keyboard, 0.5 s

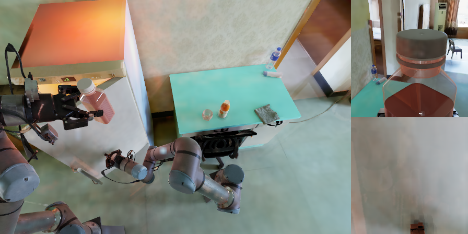R -430 1159 395, -80 41 45, 49 0 87, 0. L -232 478 323, 84 40 37, 40 0 -92, 68. Camera 1331, 0 86 50, 100 0 0

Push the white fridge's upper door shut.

R> a27 r1 w3 e3 x1 L> x39
